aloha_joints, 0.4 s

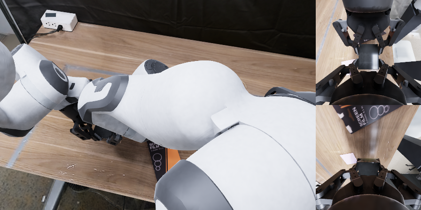R joints 42 20 0 -126 48 155 44, 439 166 111, 0 42 -91, -100 0 0, 65. L joints -2 5 7 -145 -47 136 89, 439 206 116, 0 -50 -87, -100 0 -1, 65. Camera 19 -47 879, 57 10 -82, 18 -98 0
[-0.034, 0.088, 0.117, -2.524, -0.824, 2.379, 1.546, 0.76, 0.725, 0.352, 0.000, -2.195, 0.844, 2.706, 0.762, 0.76]

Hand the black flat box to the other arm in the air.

[-0.031, 0.086, 0.117, -2.526, -0.822, 2.376, 1.547, 0.29, 0.724, 0.351, -0.001, -2.195, 0.842, 2.706, 0.764, 1.00]
